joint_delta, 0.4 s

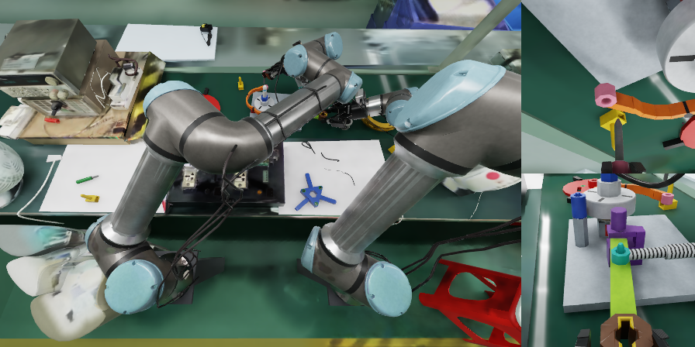R joints 60 -56 101 -110 -37 59, 635 -273 54, 18 82 -55, 98 -21 1, 45. L joints 44 -36 46 -85 -43 -104, 782 -19 149, 40 64 -65, -80 59 8, 15. Camera 76 1 753, 38 0 -93, 1 -100 0

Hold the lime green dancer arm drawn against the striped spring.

R500500500500500500501 L497516479512505432485
